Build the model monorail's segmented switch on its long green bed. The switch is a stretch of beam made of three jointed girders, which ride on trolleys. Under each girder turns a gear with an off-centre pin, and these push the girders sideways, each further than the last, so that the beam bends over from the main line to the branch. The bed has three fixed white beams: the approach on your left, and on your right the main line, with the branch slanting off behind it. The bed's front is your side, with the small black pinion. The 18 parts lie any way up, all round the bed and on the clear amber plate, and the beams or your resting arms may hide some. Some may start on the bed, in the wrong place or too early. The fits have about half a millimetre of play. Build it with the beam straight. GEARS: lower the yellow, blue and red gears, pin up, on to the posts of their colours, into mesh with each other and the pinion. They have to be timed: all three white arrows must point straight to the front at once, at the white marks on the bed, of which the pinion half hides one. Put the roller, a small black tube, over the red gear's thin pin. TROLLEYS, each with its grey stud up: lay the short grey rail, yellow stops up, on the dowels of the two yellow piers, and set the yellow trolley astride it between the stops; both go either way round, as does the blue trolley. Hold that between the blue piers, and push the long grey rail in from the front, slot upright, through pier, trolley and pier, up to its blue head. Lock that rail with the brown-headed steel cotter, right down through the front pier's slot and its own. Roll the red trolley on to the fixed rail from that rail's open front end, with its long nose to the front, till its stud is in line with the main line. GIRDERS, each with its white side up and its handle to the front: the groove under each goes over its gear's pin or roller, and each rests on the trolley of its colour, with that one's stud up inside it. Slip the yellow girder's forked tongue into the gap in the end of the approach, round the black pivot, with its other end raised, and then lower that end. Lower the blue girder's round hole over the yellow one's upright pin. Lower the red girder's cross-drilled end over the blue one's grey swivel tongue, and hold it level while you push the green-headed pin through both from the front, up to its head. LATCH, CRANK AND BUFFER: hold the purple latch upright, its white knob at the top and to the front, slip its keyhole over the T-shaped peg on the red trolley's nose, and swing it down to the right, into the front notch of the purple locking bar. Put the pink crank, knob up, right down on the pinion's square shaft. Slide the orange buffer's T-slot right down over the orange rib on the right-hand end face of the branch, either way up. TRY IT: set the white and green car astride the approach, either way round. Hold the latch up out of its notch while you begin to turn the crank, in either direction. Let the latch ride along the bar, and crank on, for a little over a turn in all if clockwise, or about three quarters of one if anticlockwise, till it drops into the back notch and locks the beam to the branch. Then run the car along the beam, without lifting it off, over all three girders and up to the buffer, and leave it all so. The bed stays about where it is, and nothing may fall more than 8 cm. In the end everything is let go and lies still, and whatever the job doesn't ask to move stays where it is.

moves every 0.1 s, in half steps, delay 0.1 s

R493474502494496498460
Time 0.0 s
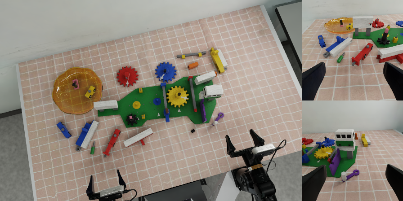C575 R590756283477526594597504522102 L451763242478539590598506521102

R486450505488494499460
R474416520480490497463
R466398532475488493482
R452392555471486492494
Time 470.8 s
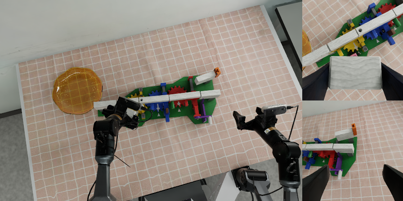C575 R590732301479569569598513517091 L470744303515591539594499465076

L387514579516442500490
L396512571518448501490
L414514558518460501490
L425514548516466500490
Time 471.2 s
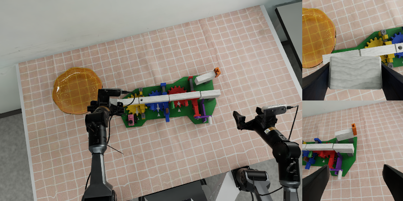C575 R590732301479569569598513517091 L453749314501589545600501497076

L451518534514480502490
L471524523510488501490
L484514514508496502490
L489504511506498502490
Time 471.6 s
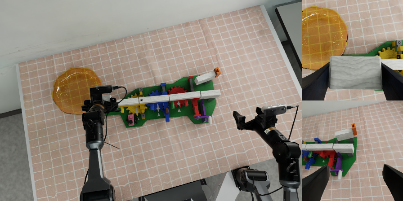C575 R590732301479569569598513517091 L446754318495588548600501509076

L491494510506498502490
L491490510506498502490
L493490511506500502490
L493490511508500502490
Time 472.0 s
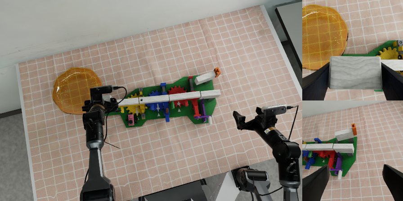C575 R590732301479569569598513517091 L446755318495588548600500509076

L494492509506500502490
L494494507
L496496501
hold
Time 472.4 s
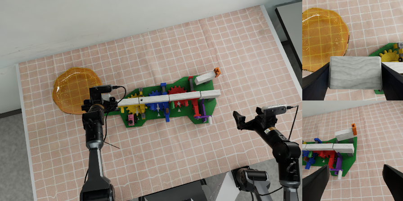C575 R590732301479569569598513517091 L445755319494587550600501510076

hold
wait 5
L502504501
L502510501
L502514501
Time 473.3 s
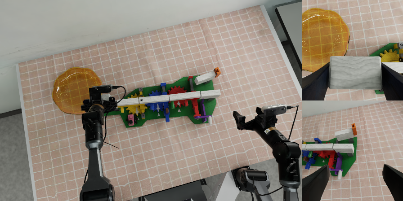C575 R590732301479569569598513517091 L445754320494586551600501510076

L503520497
L503522495
L503524497
L503526497
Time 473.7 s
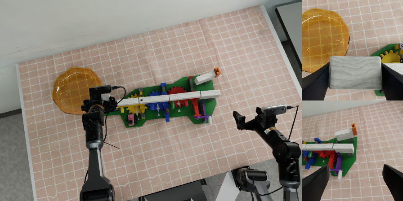C575 R590732301479569569598513517091 L445756320494586551600501510076

L503526497
L503528497
L505528497
L505532497
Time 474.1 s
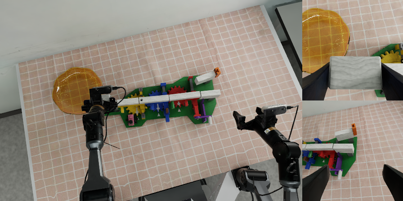C575 R590732301479569569598513517091 L445757320494585552600501510076

L500500500500500500490
L500500500
hold
L502504501
L505498497
L506492493496502499490
L504486493
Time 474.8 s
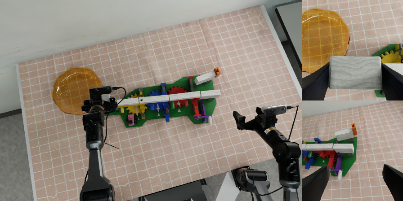C575 R590732301479569569598513517091 L445756320494585552600501510076

L503482495
L503488495
L503492495
L503500495
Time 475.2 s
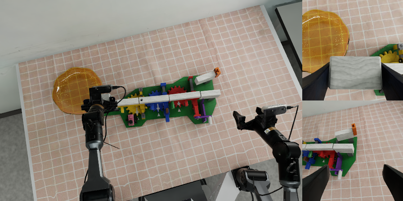C575 R590732301479569569598513517091 L445755320495586551600501509076

L503504495
L503504495
L503504495
L503504495
L502504494
L502504494
L501502496
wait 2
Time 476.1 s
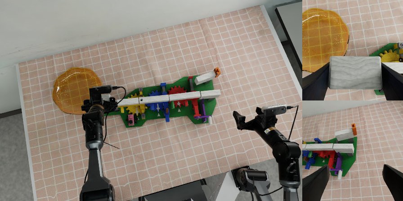C575 R590732301479569569598513517091 L445755319495586551600501509076

hold
L501502496
L503504497
L502504499
L499504502
hold
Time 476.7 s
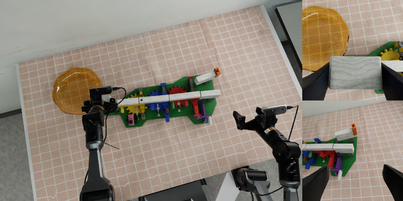C575 R590732301479569569598513517091 L445756318495587550600500509076

hold
hold
hold
hold
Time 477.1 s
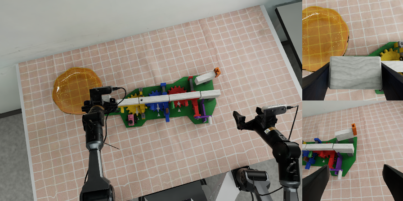C575 R590732301479569569598513517091 L445756319495586550600500509076

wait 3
L499502502
L499502502
L499504502
L498506501
L498508501
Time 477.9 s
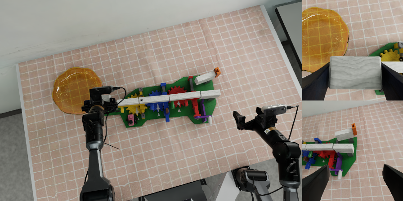C575 R590732301479569569598513517091 L445756319495586551600501509076

L498510501
L500512500
L500512500
L498512499
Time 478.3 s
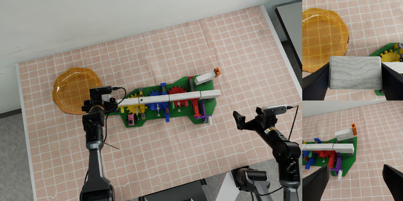C575 R590732301479569569598513517091 L445756319495586551600501509076

L498510499
L498508499
L498508499
L498508499
L500506500
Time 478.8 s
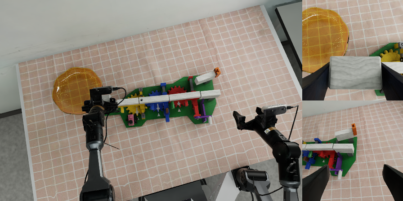C575 R590732301479569569598513517091 L445757319495586551600501509076

L500504500
hold
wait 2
L501506498501498502490
L501512498
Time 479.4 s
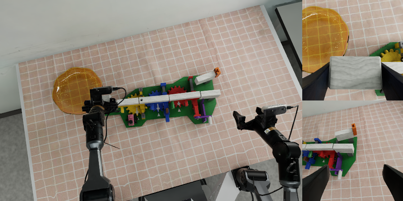C575 R590732301479569569598513517091 L445758319495586551600500509076

L501514498
L502512501
L504514499
L504514499
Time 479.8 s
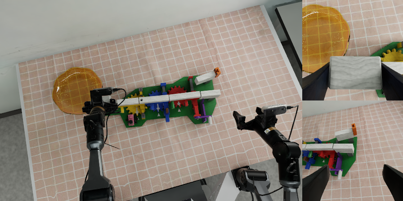C575 R590732301479569569598513517091 L445760319494586551599501510076

L504512499
L504510499
L504506499
L504504499
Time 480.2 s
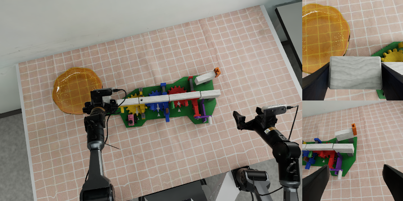C575 R590732301479569569598513517091 L445761319494585552599501510076

L504506499
L504506499
L504506499
L504504499
L502504499
L502504499
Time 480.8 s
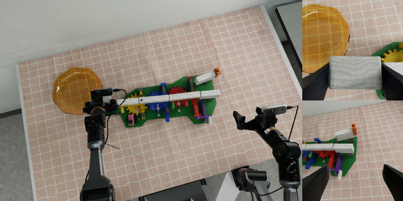C575 R590732301479569569598513517091 L445761319493585552599502510076

L502504499
L502504499
L502504499
L502504499
R493528504491496504460 L502502499
R484556506479492509460 L501500498
R468596502464484519467 L501500498500500500518
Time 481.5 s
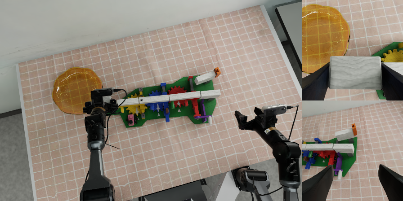C575 R590732301478570569598513517067 L445761319493585552599502510076

R457630499450480526486 L501500498500500500518
R445646487443478536495 L501500498500500500514
R439646479442480544500 L496496501
R442628476450488549500 L494472490
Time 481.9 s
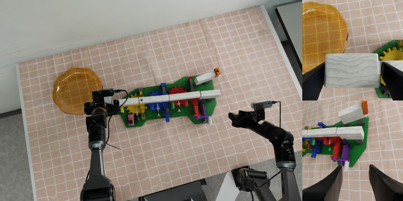C575 R584751301462580546592532521044 L446762318494586551600502509092

R447608475455492550500 L496452478
R454580477465498544500 L512428464498502499500
R460564479473502540500 L529414456494504498500
R469548483478504534500 L564430449486512498460
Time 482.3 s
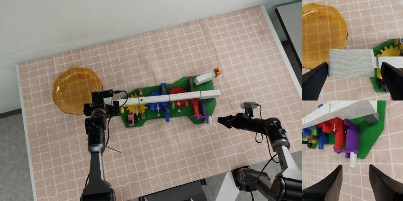C575 R577768299441577525580558512044 L447756315494586550600501509092

R475536485483504526500 L594450445480520497460
R483522487489502518500 L606482438478524498463
R487512488492500512500 L601502434477524500482
R489506489494498509500 L581516437481520501494
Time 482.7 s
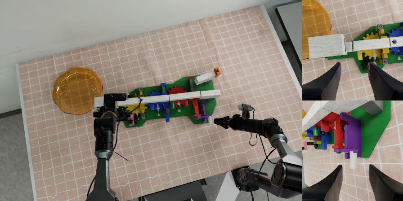C575 R574773298433571522573568506044 L465751306502592540600500496041

R491504487494498507500 L566528441483518502500
R491504487495498505500 L544536452487512503500
R491504487495498505500 L529540462491510504500
R492504490495498505500 L517532474495506503500
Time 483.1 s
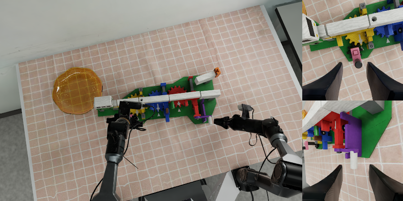C575 R574773298432570522573569506044 L474757298504595531599500487040

R494502492 L513524483
R497502495 L506508491
L502496499
L499488502
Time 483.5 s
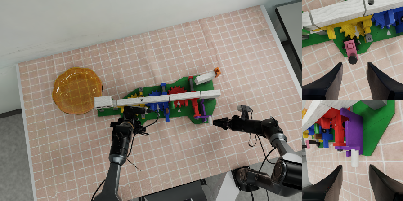C575 R573773296431569520571570505044 L476763294504596528599501485040

L498486501
L498486501
L498488501
L498490501
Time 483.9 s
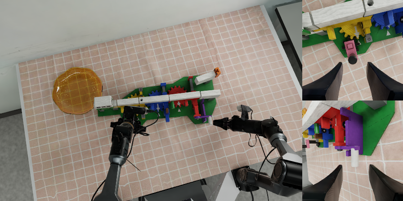C575 R573773296431569520571570505043 L476762294504596529599501485040

L498494501
L498496501
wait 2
R487510501501502502500 L494514507
R477520502 L491524512
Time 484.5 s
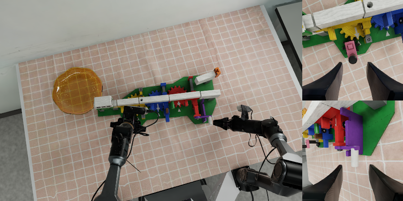C575 R573773296430569520571571505043 L476761295504595530599501485040

R477522502503502503500 L491528510
R481522507 L494536509
R485520508 L497536505
R487518509 L498534506
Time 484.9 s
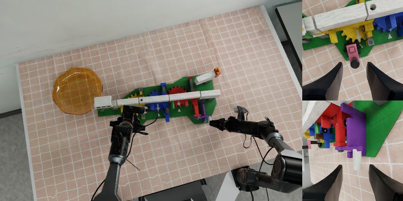C575 R569776296428567521569573504043 L475763296503595532599501485040

R488516505 L499532504
R490516506 L499530504
R490516506 L499530504
R493514504 L499526502
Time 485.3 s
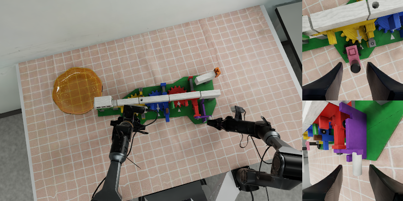C575 R567778297428566521569573504043 L475767298503595532599502485040

R493512502 L500524500
R495510503 L500524500
R498510501499500498460 L500520500496502499460
R499508502499500498460 L501518498496502499460
